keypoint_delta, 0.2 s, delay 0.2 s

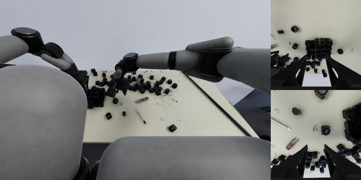R -86 431 393, 0 100 1, -93 0 36, 49. L -271 340 333, 0 100 0, -100 0 0, 54. Base. Camera 510, 0 72 69, 100 0 0

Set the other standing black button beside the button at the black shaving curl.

R522498505506500497497500500 L500500500495500500504500500 B500500500
